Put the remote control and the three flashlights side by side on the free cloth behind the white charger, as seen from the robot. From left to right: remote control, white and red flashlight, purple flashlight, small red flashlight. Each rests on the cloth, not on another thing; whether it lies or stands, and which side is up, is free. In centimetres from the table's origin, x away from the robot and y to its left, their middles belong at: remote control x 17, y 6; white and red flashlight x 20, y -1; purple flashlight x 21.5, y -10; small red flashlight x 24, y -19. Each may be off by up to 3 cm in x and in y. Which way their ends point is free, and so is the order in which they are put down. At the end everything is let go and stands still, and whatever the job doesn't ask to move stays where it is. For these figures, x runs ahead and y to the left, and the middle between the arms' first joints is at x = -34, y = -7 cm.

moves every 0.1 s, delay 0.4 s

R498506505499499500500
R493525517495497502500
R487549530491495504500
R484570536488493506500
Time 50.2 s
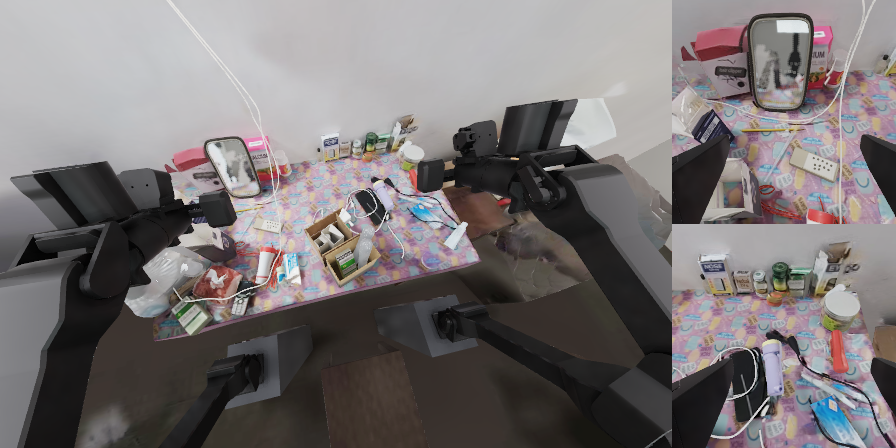C564 R561588332483563576598500522086 L427585306486561578599501517086

R484583534486492507500
R486587526486492508500
R489582516487493508500
R492565507490495507500
R496541502494497505500
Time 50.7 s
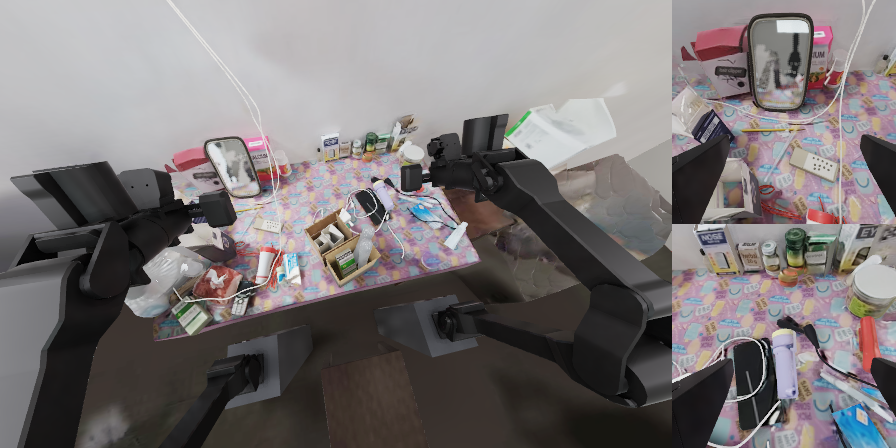C564 R556610344473571565595510528086 L427585306486561578599501517086

R498517501498498502500
R499503501
hold
hold
hold
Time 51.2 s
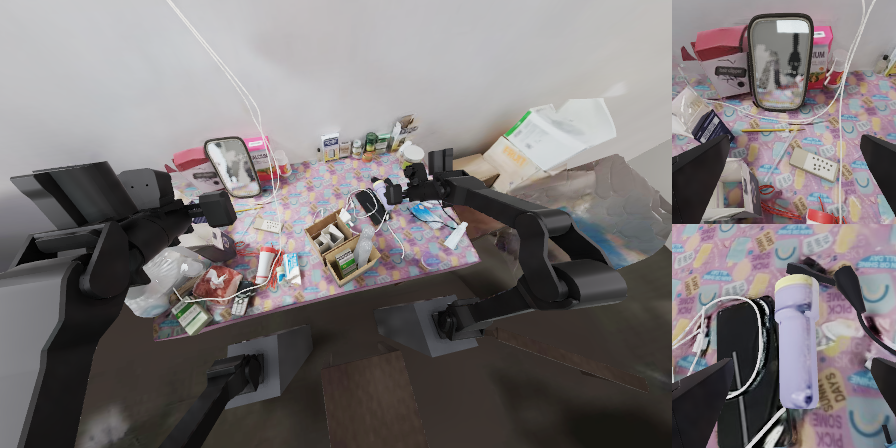C564 R552641349460577549591527532086 L427585306486561578599501517086

R498504503500500500471
R495508505500501500471
R493510505500501500485
R494508506500500500506
R496509505
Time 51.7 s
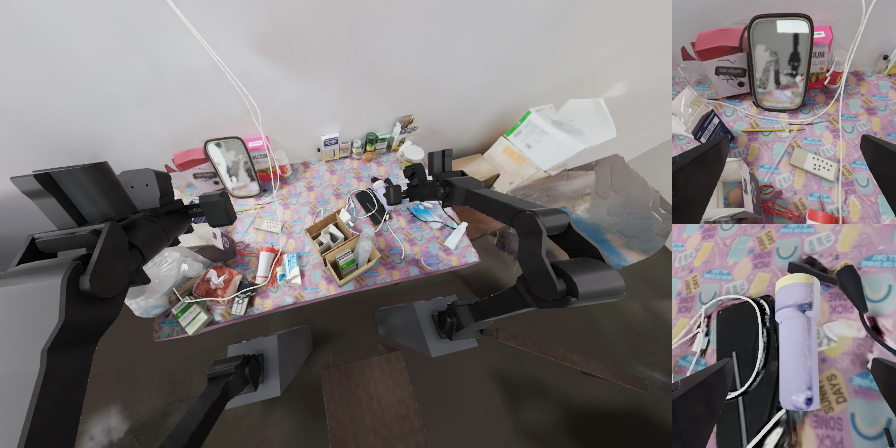C564 R551642349459577549591527533079 L427585306486561578599501517086

R496507505
R496505504501501500500
R498505503
R498506503
R497505503
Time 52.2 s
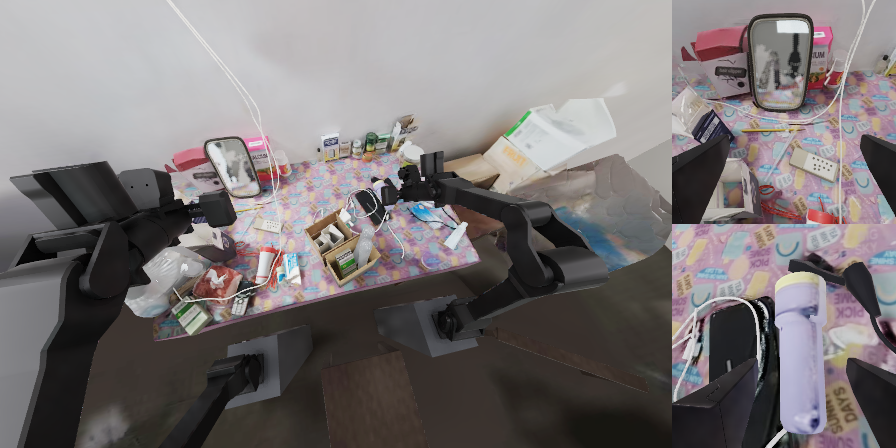C564 R549646351459577549591527533055 L427585306486561578599501517086

R498505503
R498504503
R499504503
R498504502
R498504502
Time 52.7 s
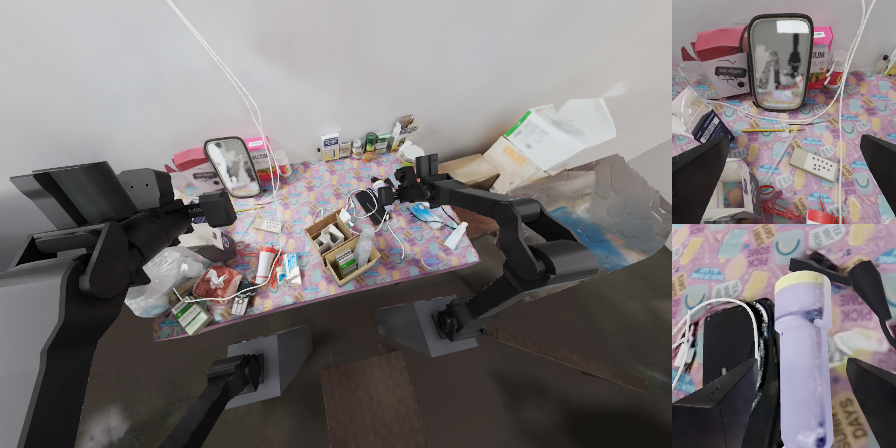C564 R547649353460577550591526533055 L427585306486561578599501517086

R499504502
R499504502
R498503503
R498504502
R498504502
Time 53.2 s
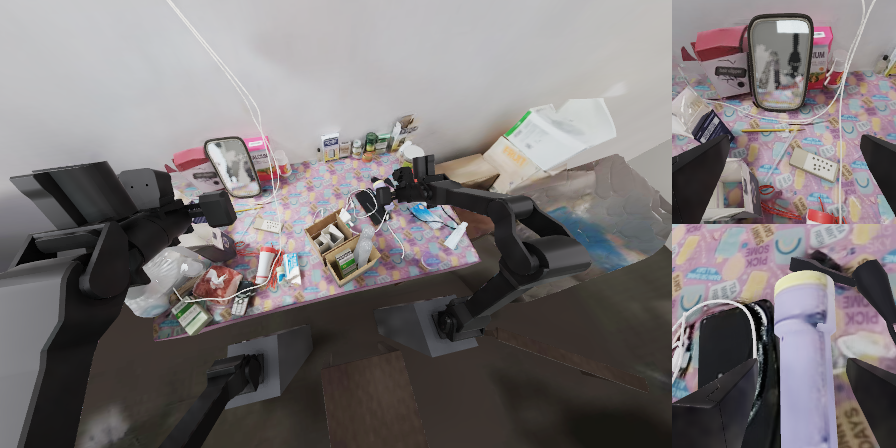C564 R546651354460577550591526533055 L427585306486561578599501517086

R498504502
R499503502
R499501501
hold
hold
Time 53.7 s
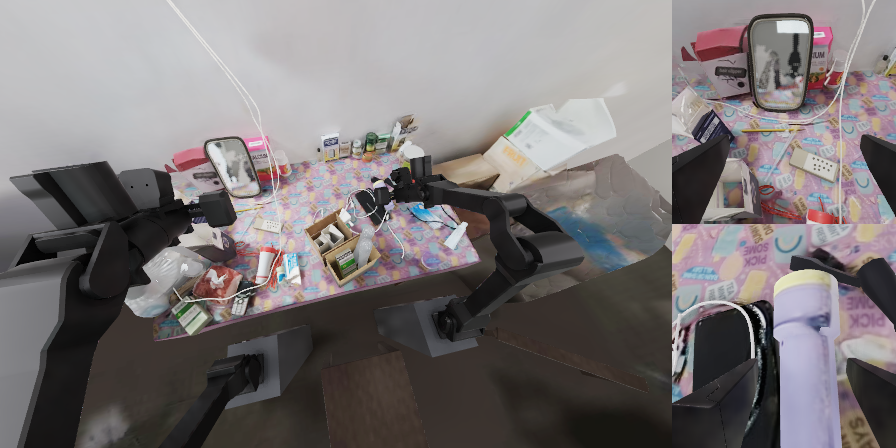C564 R545653355460577550591526532055 L427585306486561578599501517086

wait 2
R500501500500500500460
R500500501500500501460
R500500500500500501460
R500500500500500500462
R501501500500500500462
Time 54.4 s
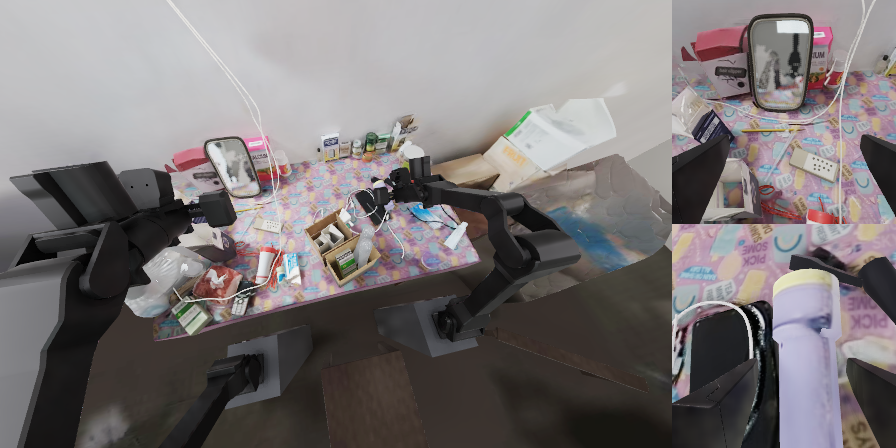C564 R545653356460577550591526532048 L427585306486561578599501517086

R500501500500500500462
R500494499
R500488500
R499484500
R500483501
R500484500
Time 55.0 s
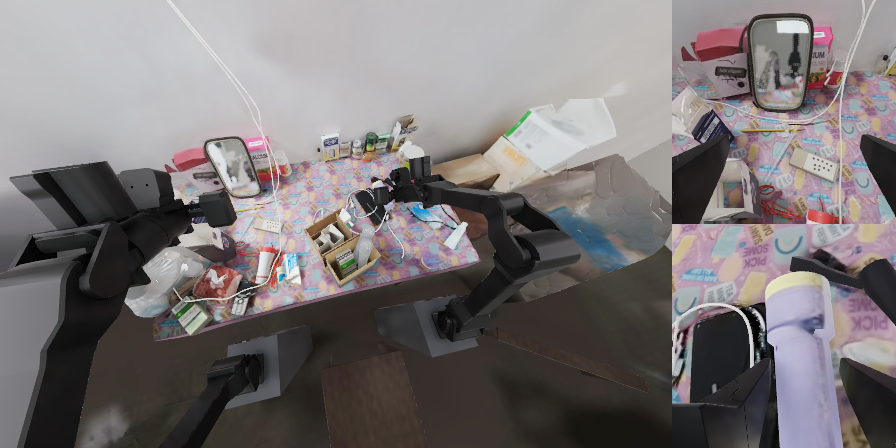C564 R545653356460577550591527532039 L427585306486561578599501517086

R500490500
R500494500
hold
hold
hold
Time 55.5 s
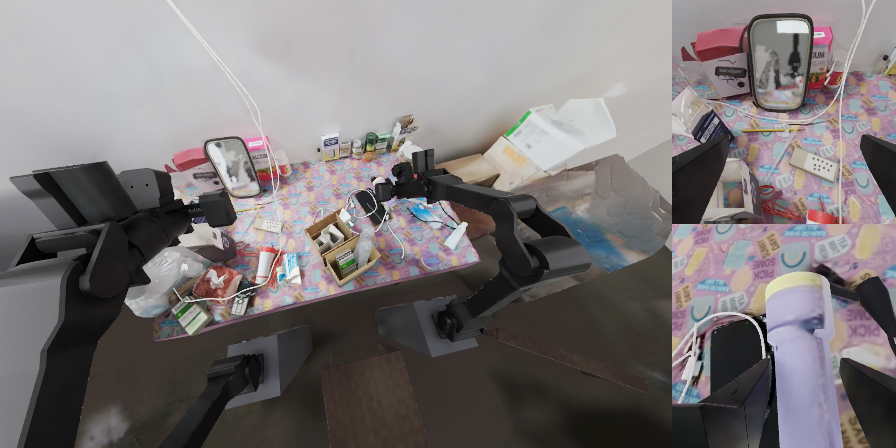C564 R545647355460577549591527532039 L427585306486561578599501517086

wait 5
R495501503
R482499511499502499490
R462497520499503499490
R444496525499505500490
R431497523499506501490
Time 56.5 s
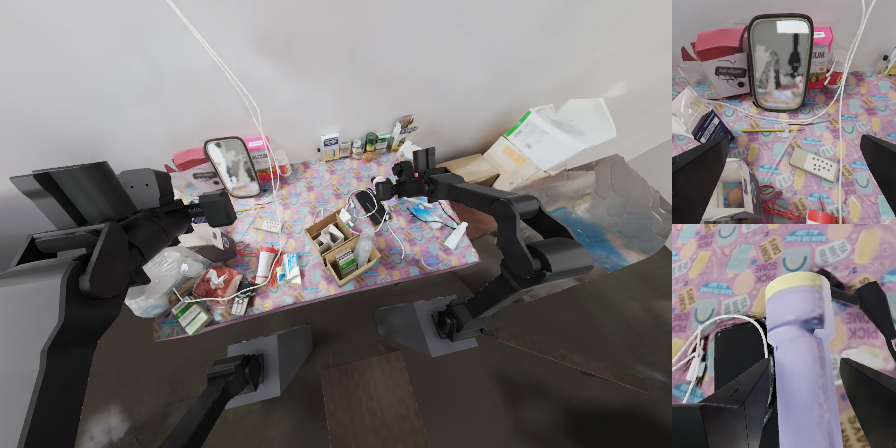C564 R545646356460577550591526532039 L427585306486561578599501517086

R423497518500507501490
R421499511500507501490
R428500504501506502490
R442501499501505502490
R465501498501503501490
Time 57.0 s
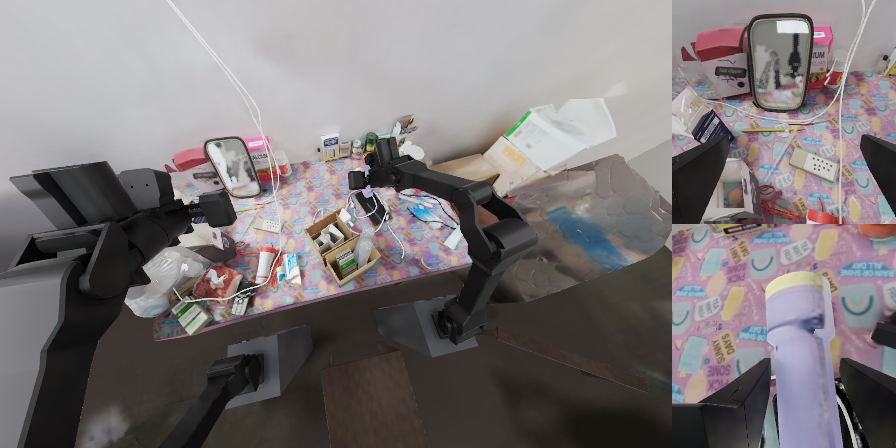C564 R521645366465578551593526525039 L427585306486561578599501517086

R486501499
hold
hold
hold
hold
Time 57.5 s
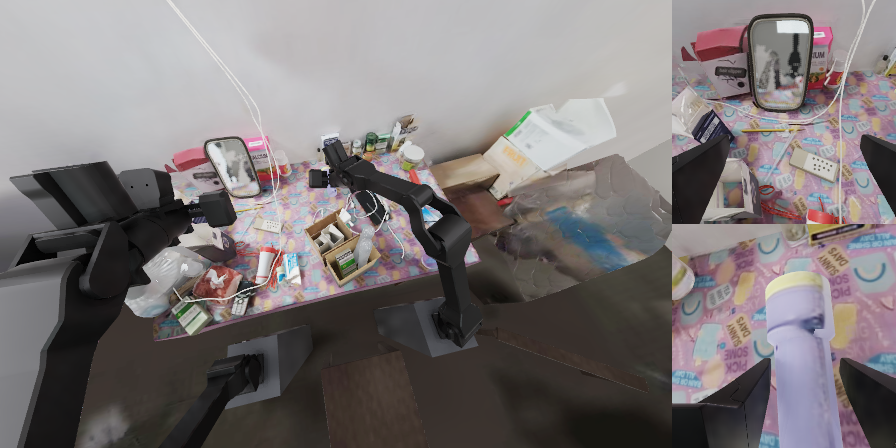C564 R492646367468577555595527518039 L427585306486561578599501517086

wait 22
R500503500
R500504500
R500506501
R500507501
R500505500
R500506500
R500504500
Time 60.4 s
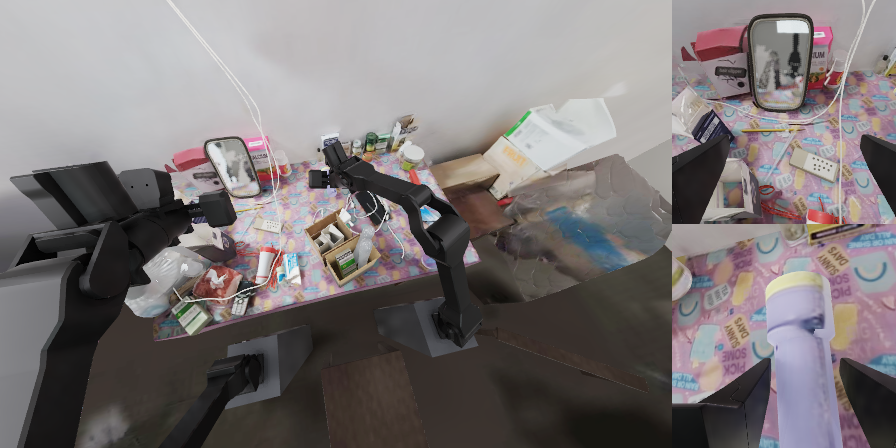C564 R493647367468577555595527518039 L427585306486561578599501517086

R500505500
R500505500
R500506500
R500504501
R500505501
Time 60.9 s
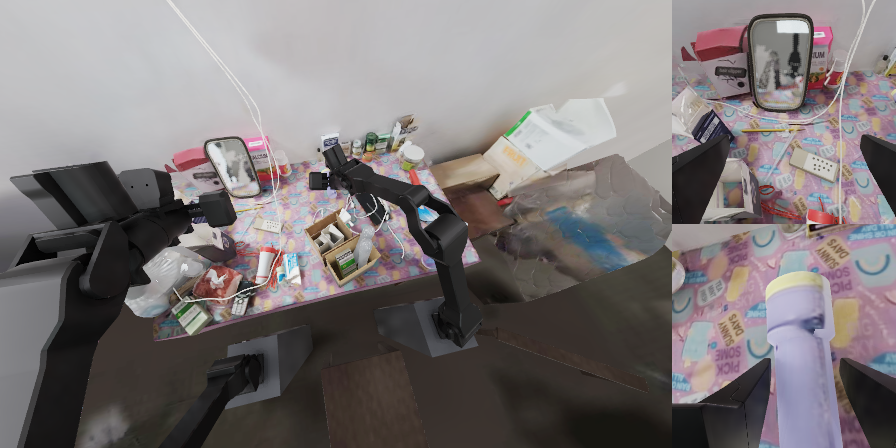C564 R493650367468577555595527518039 L427585306486561578599501517086

R500504501
R499504500
R501503500
hold
hold
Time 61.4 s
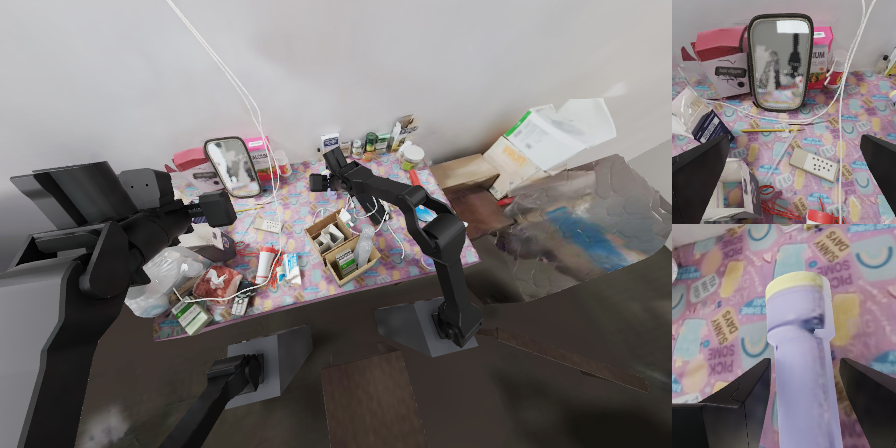C564 R493652367468577555595527518039 L427585306486561578599501517086

hold
R499500500500500500516
R500501500500500500516
R501501501500500500516
hold
hold
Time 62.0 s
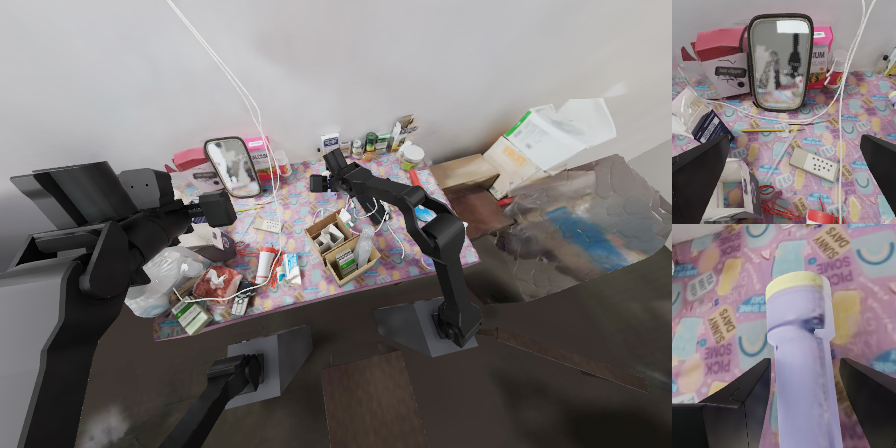C564 R493653367468577555595527518039 L427585306486561578599501517086

hold
hold
hold
R501494498
R502489496
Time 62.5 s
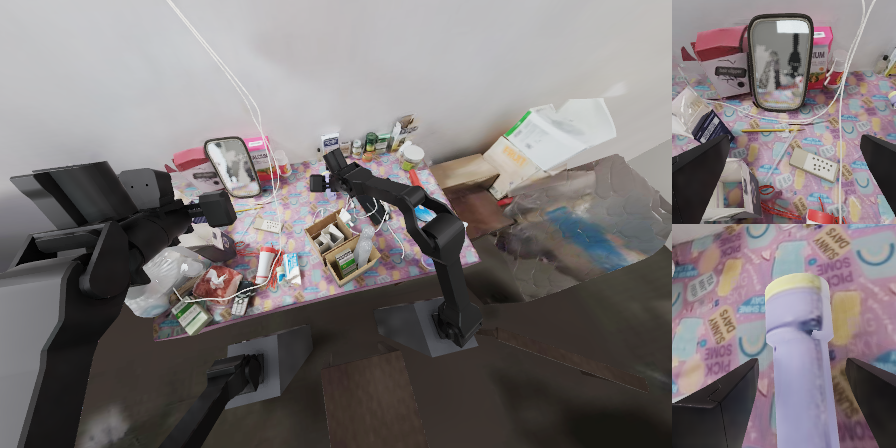C564 R493653367468577555595527518054 L427585306486561578599501517086

R503486494
R503486494
R503491496
R502491496
R503489495
R503487494
R503486494
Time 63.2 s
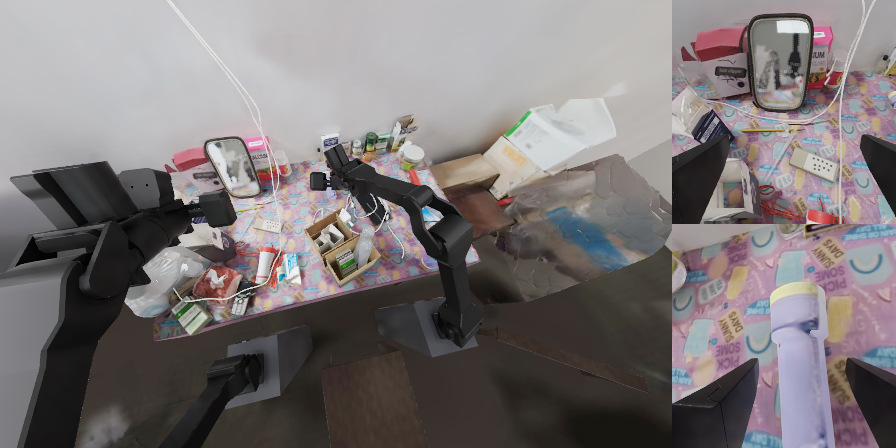C564 R494648366468577555595527518054 L427585306486561578599501517086

R503491496
R501497497
hold
hold
hold
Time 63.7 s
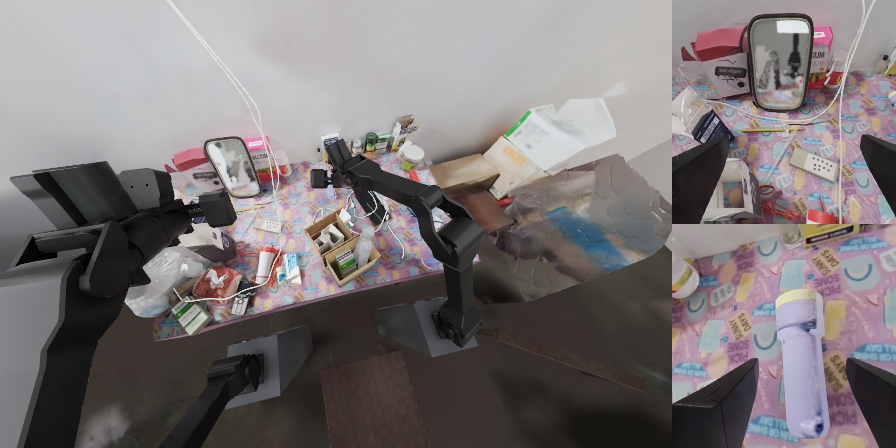C564 R495642364468577555595527518054 L427585306486561578599501517086

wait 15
R506500503
R527500511501500497500
R555501520501501494500
R580502525501501492500
R597502523501502491500
R606503516501501490500
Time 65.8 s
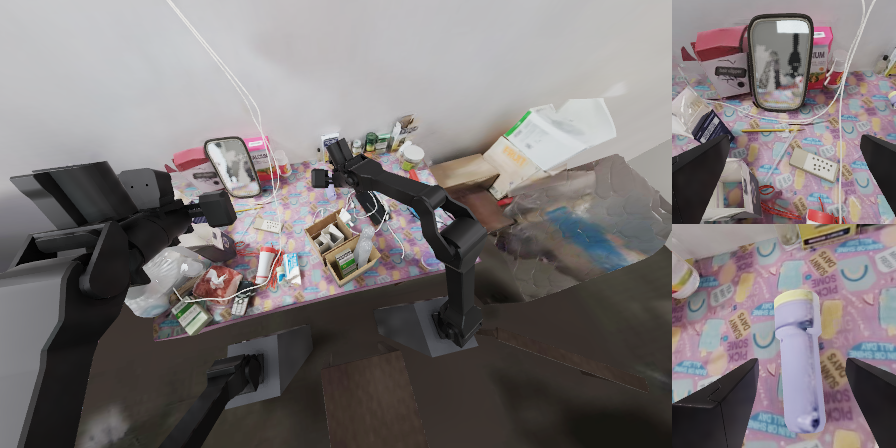C564 R497641364468577555595526518054 L427585306486561578599501517086

R611505507500501489500
R608505497500501489500
R597504488500501491500
R580504484499500493500
R560503484499500495500
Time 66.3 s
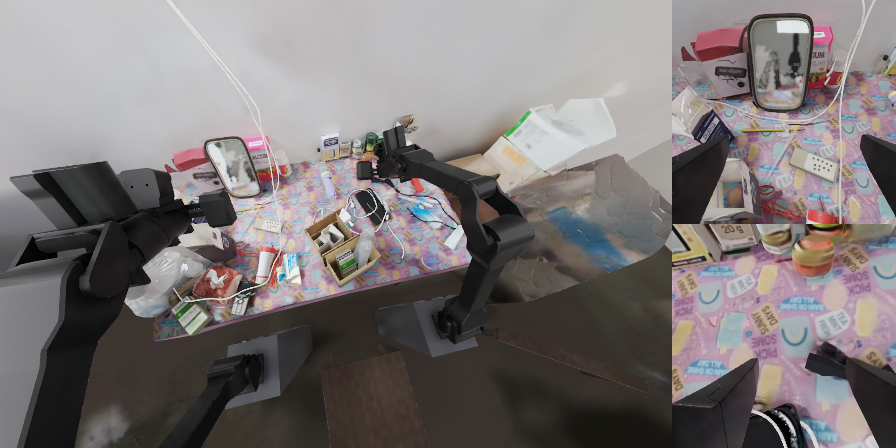C564 R541642374480580557598513516054 L427585306486561578599501517086

R534501489500500496500
R513501495
R502501499
hold
hold
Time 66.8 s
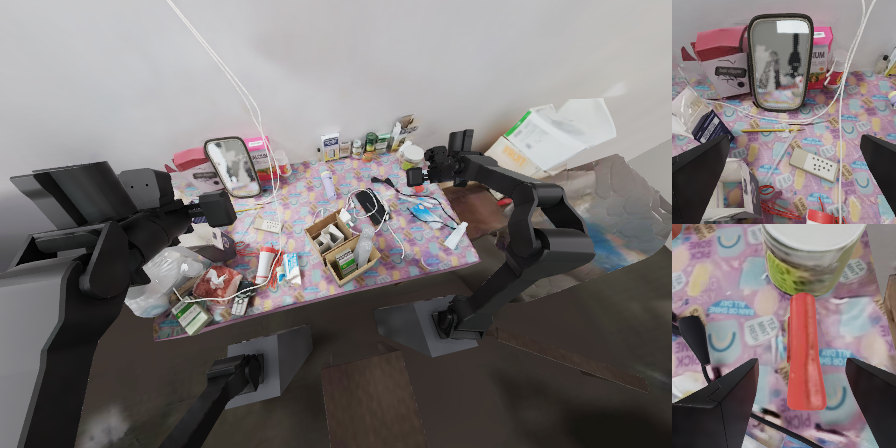C564 R582643368490582557599501516054 L427585306486561578599501517086

hold
R499505503
R497509505
R497511506
R497509506
R497508506
R498507505
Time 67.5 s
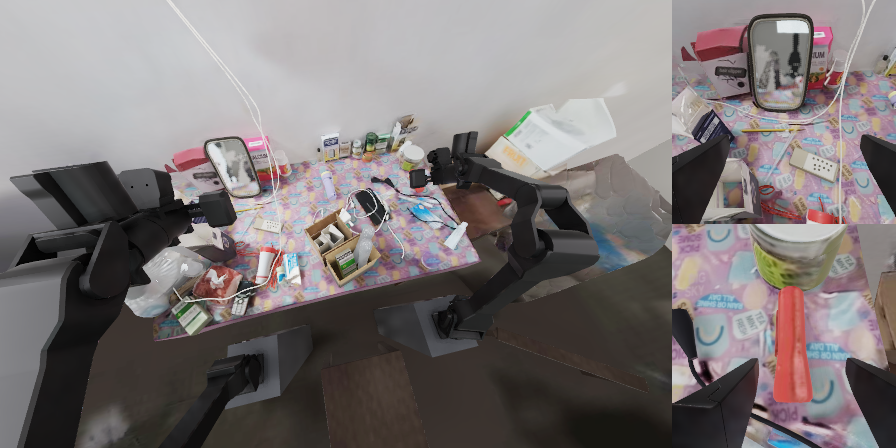C564 R583644368491582557599500516054 L427585306486561578599501517086

R498506504
R500506503
R499505504
R500504504
R499505503
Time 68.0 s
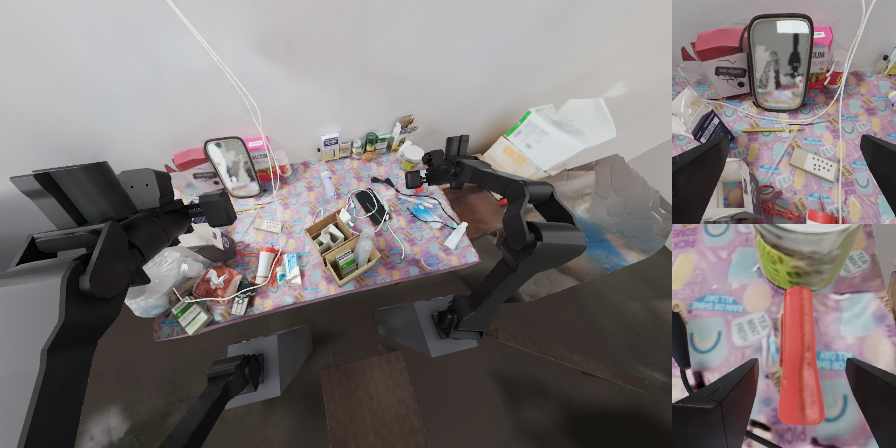C564 R582648370491582557599500516054 L427585306486561578599501517086

R500504503
R499504504
R499504503
R499503503
R499504502
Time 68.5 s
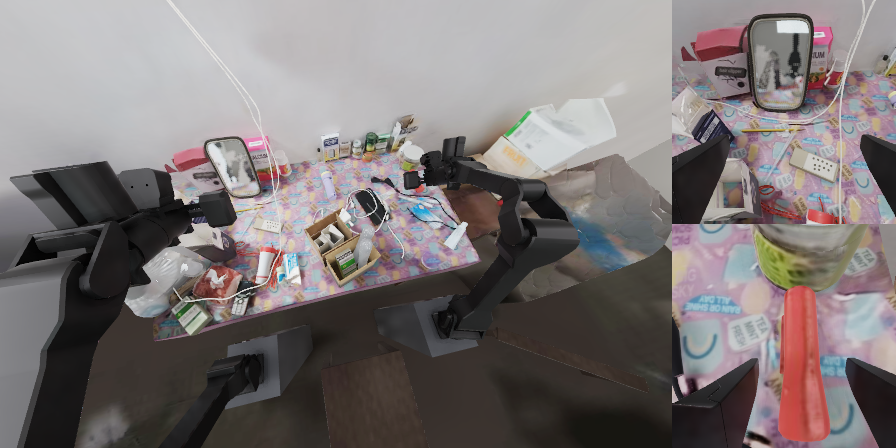C564 R581651372491582557599500516054 L427585306486561578599501517086

R499504503
R499504503
R500503504
R499504503
R499504503
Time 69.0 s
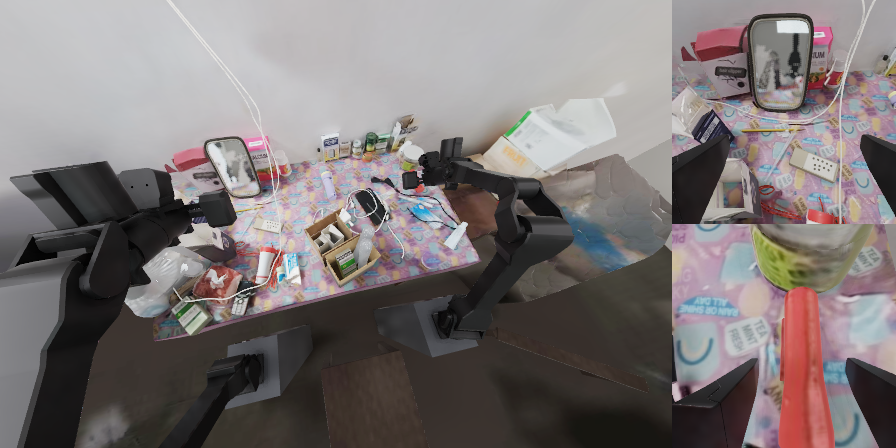C564 R581653373491582557599500516054 L427585306486561578599501517086

R499502502
hold
hold
hold
hold
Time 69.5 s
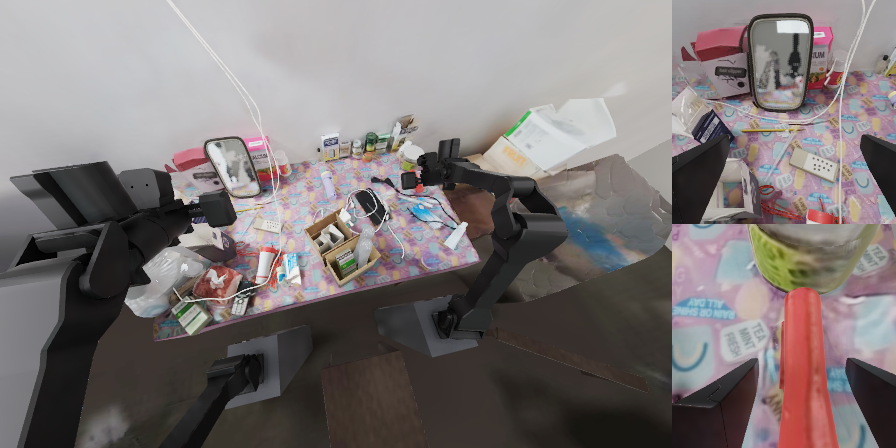C564 R581655374491582557599500516054 L427585306486561578599501517086

R500500500500500500460
R500500500500501501460
R501500500500501501461
R501501499500500500475
R499500500500500500475
R500500499499500500475
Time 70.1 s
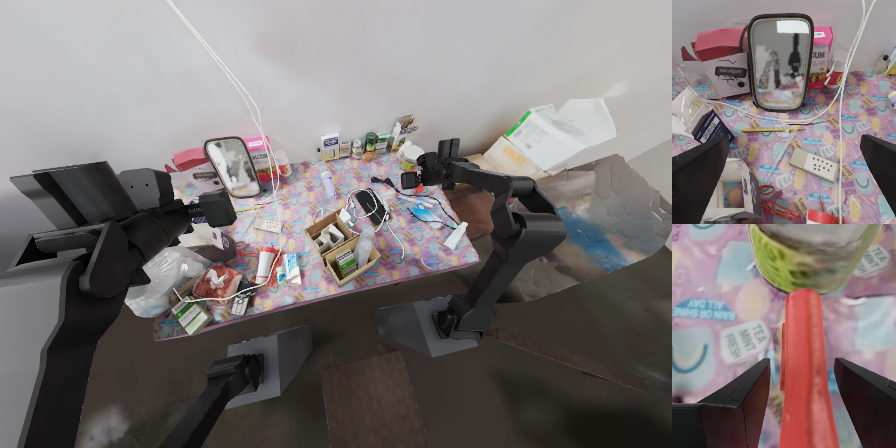C564 R581655375491582557599500516033 L427585306486561578599501517086

R501493500
R500488500
R500485500
R500483500
R499484500
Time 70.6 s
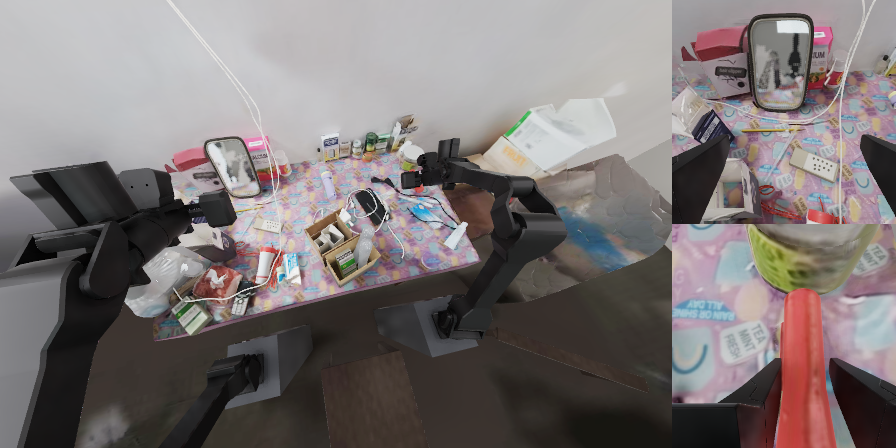C564 R581655375491582557599500515026 L427585306486561578599501517086

R500485500
R500483500
R500486500
R500487500
R501486500
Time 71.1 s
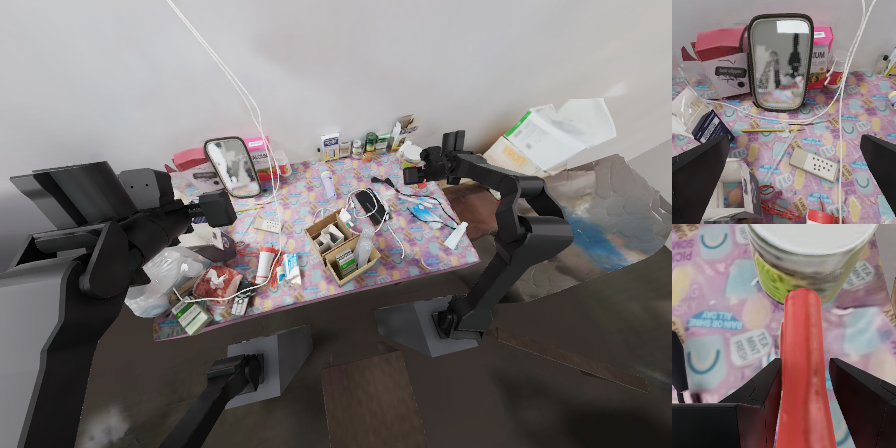C564 R581648374491582556599500515026 L427585306486561578599501517086

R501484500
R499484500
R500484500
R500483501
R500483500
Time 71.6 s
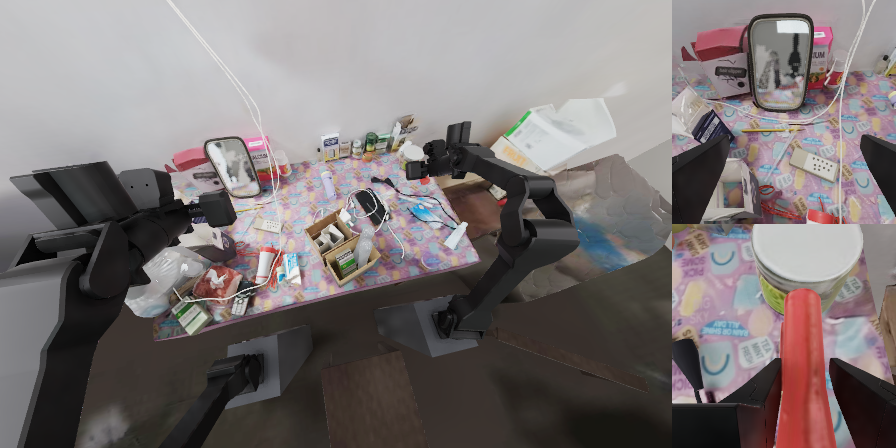C564 R581641374491582556599500515026 L427585306486561578599501517086

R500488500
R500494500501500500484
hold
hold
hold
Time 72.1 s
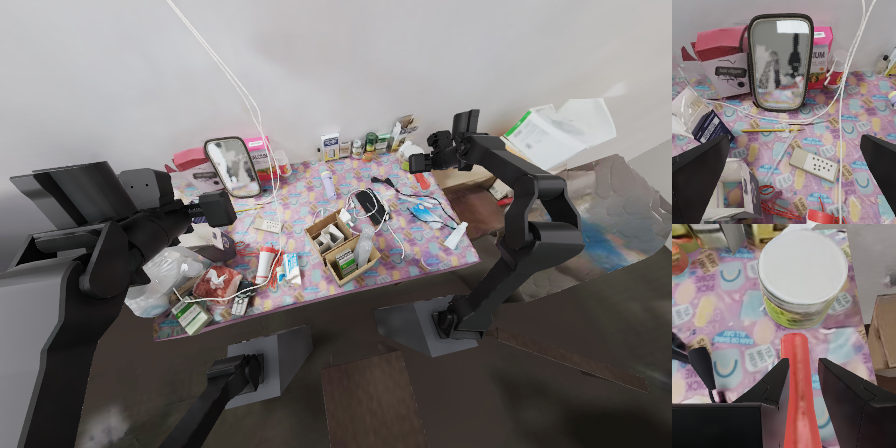C564 R581633375491582557599500515008 L427585306486561578599501517086

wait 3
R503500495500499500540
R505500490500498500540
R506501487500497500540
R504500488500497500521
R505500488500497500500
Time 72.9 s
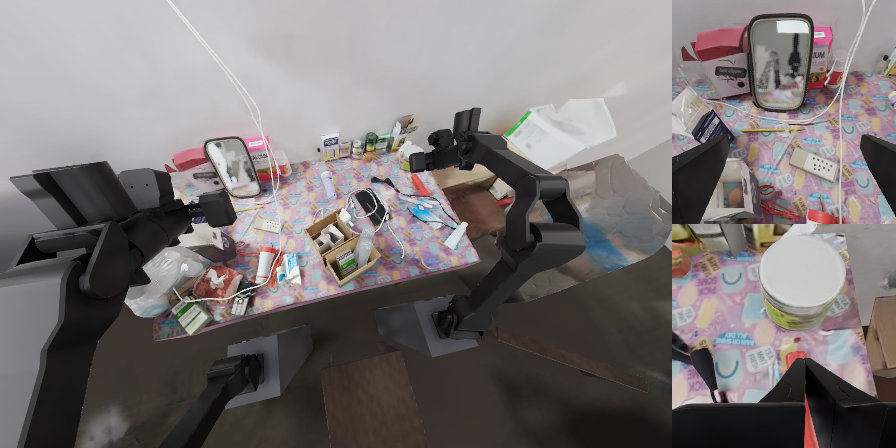C564 R581633374491582557599500515004 L427585306486561578599501517086

R505500488500497500500
R505501487500496500500
R504501488500497500500
R504505489500497500500
R505509490500497500500
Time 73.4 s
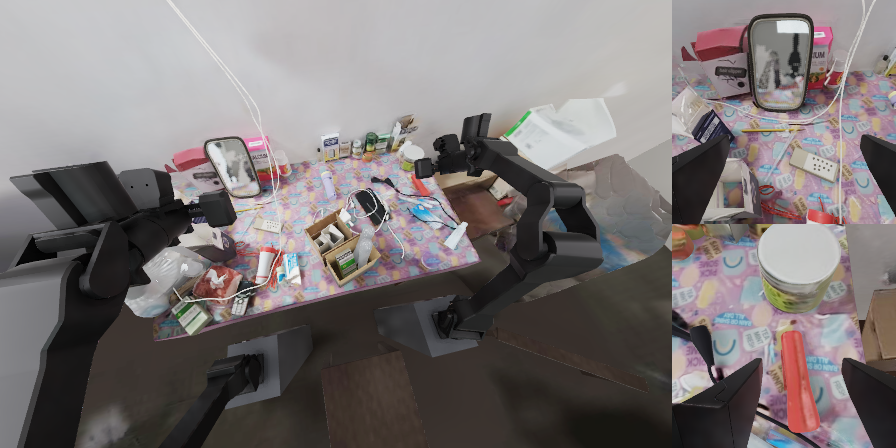C564 R584633368488582557598500520049 L427585306486561578599501517086

R505510490500496499500
R504507492
R501510496499497500500
R499513499500497500500
R499515500500497500500
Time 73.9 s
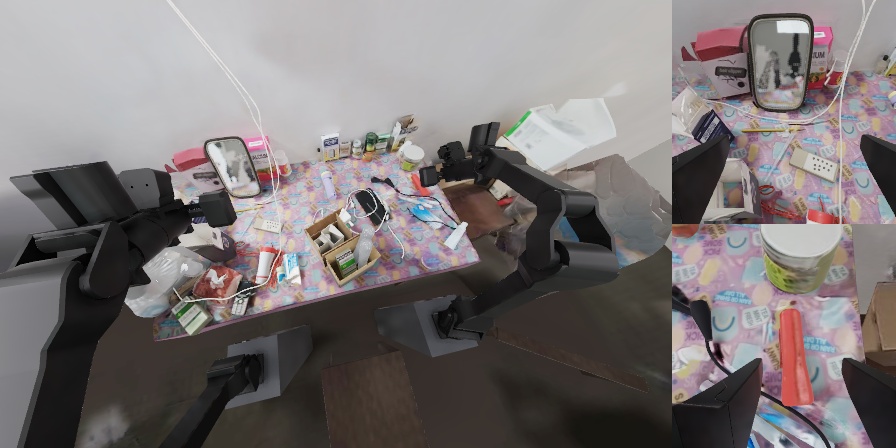C564 R586635363485582556597500525049 L427585306486561578599501517086

R500514499
R499513502500497500500
R498513504
R498514504
R499512504500499500500
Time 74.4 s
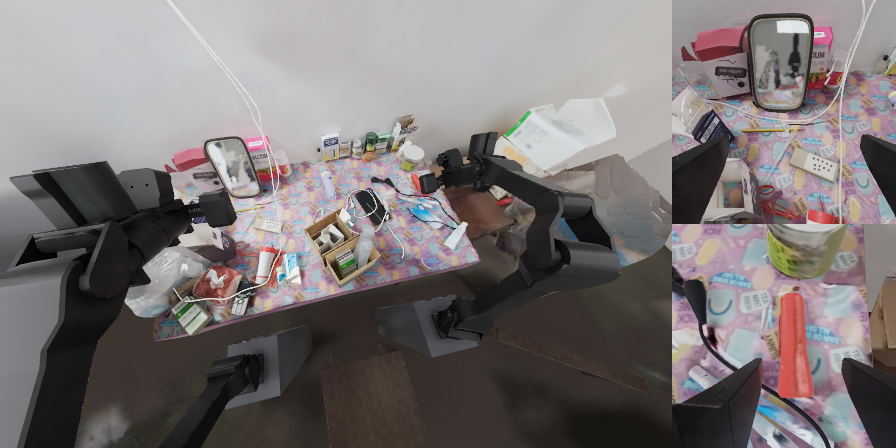C564 R587640361483582555596500530049 L427585306486561578599501517086

R498511504
R497510504
R497508505
R498507505
R499507504
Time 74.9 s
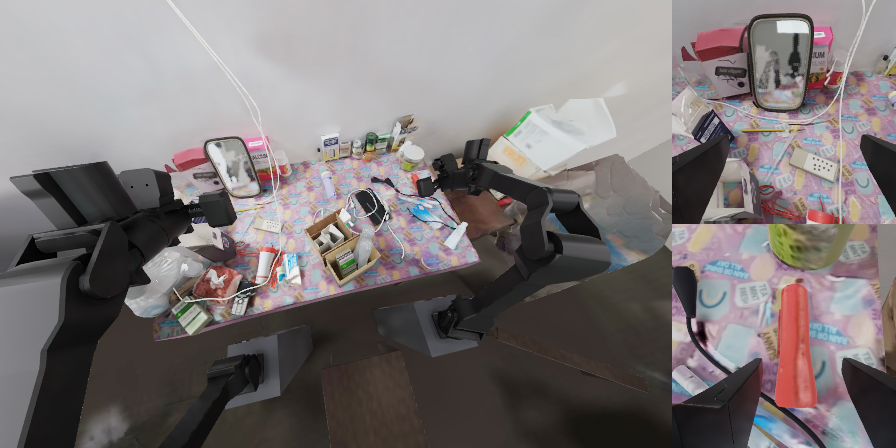C564 R587646363482581555595499532049 L427585306486561578599501517086

R498506504
R499505503
R498504503
R498504503
R499504503
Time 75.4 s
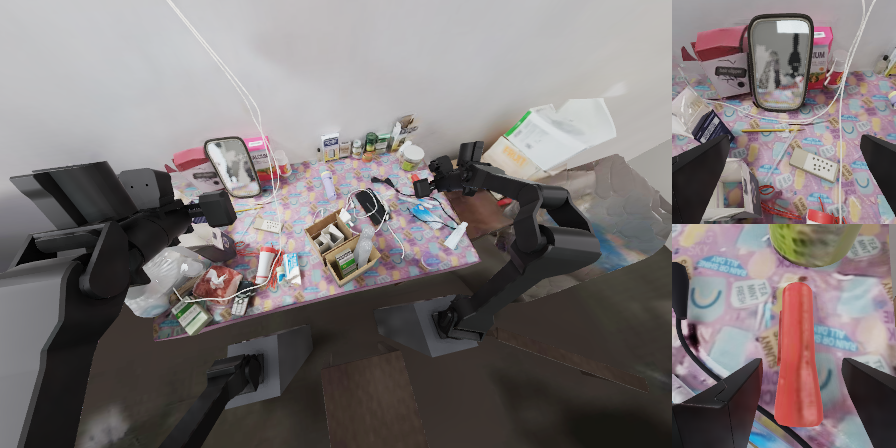C564 R586650365481582555594499533049 L427585306486561578599501517086

R498505503
R499504503
R499504503
R499503503
R498504503
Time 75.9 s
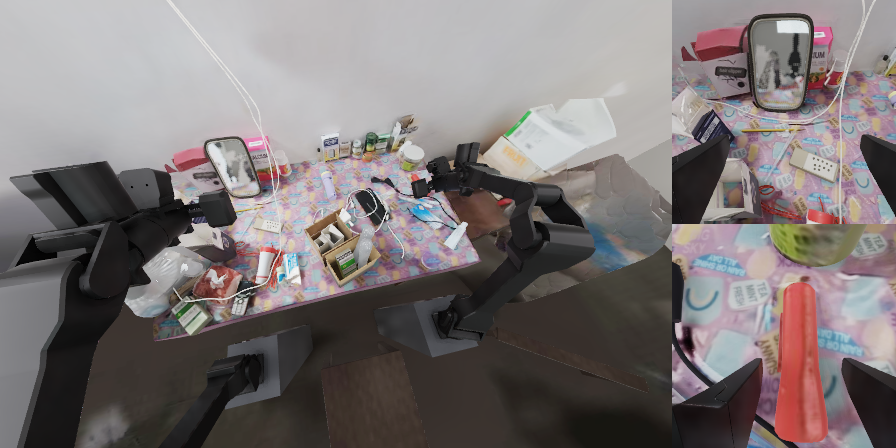C564 R585652366481582555594499533049 L427585306486561578599501517086

R498504503
R499505503
R499504503
R499503502
R500502501
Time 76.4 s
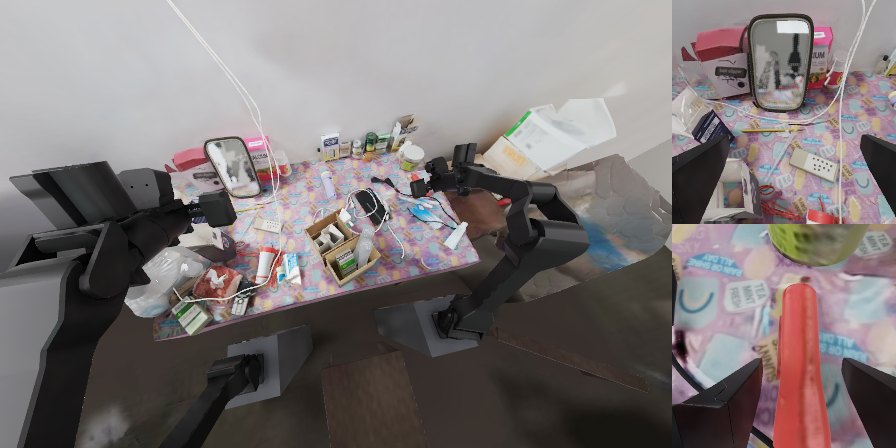C564 R585654367482582555594499533049 L427585306486561578599501517086

hold
hold
hold
hold
hold
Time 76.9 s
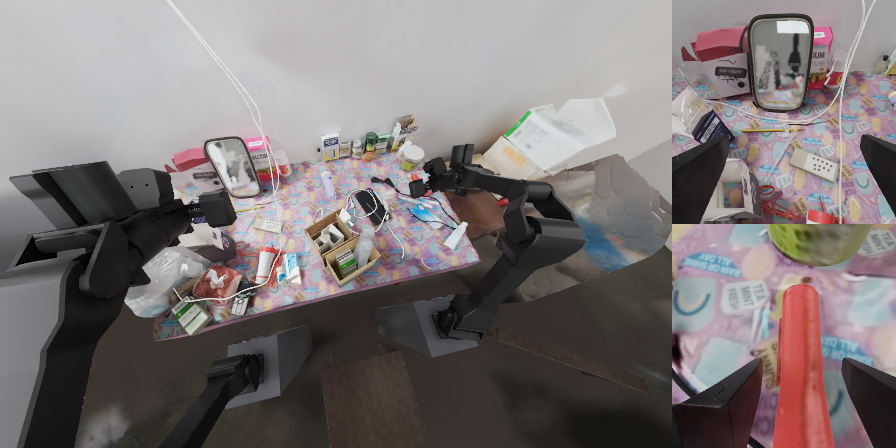C564 R584655368482582555594499533049 L427585306486561578599501517086

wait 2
R500500500500499500460
R500501500500500501460
R499500500500500501465
R500500500500500500475
R500500500500500500475
R500500499500500500475
R500493500
R500489499
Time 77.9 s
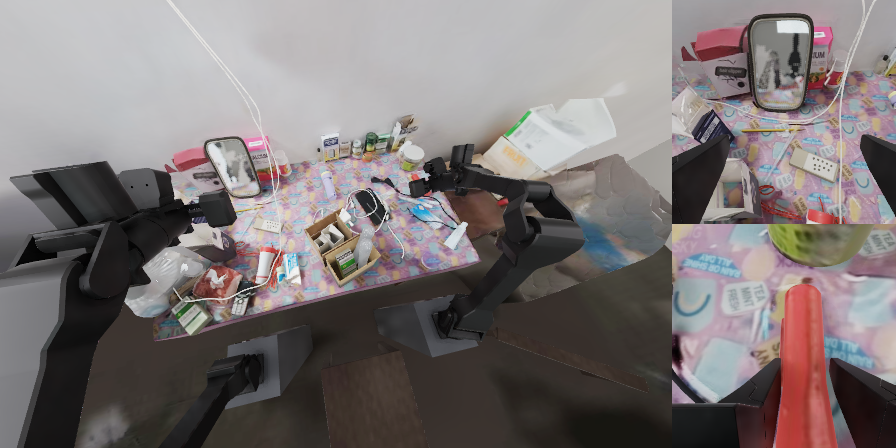C564 R584655368481581555594500533026 L427585306486561578599501517086

R499484501
R500483501
R501483501
R500490500
R500496500
hold
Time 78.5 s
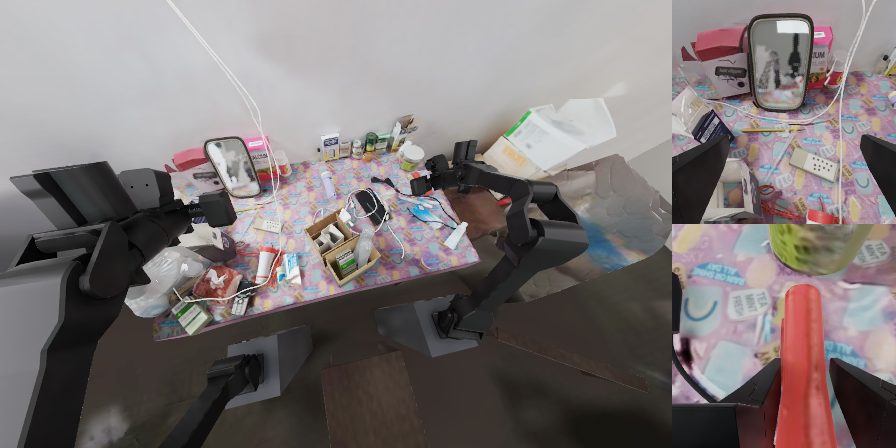C564 R584651368481582555594500533026 L427585306486561578599501517086

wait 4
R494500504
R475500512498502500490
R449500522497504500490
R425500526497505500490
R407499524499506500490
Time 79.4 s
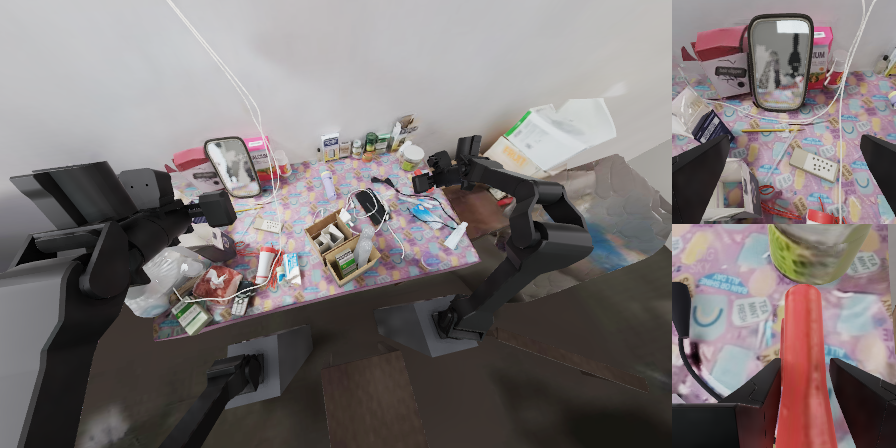C564 R584648368481582555594500533026 L427585306486561578599501517086

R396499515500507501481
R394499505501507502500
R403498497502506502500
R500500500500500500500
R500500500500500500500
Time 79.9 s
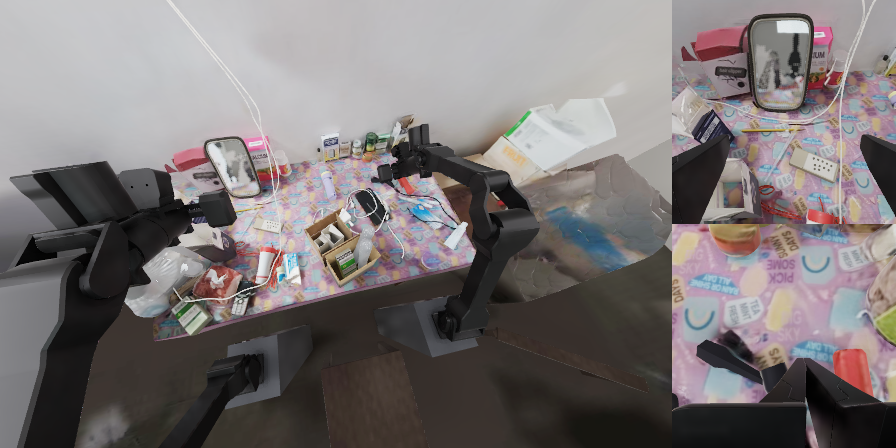C564 R551648379486584553597500526000 L427585306486561578599501517086

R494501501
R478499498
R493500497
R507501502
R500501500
